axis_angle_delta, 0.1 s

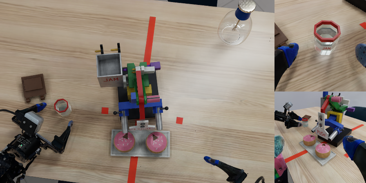R 128 -142 159, 59 81 3, 81 -59 -1, 90. L 260 224 31, 84 -42 -35, -44 -90 2, 89. Camera 60 -25 895, 32 4 -95, 12 -99 0

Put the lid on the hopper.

right rotation: 0.77 -0.20 -0.61 0.1; gripper: 9.1
left position: -1.8 2.8 0.4; rotation: 0.34 0.87 0.35 4.9; gripper: 9.0
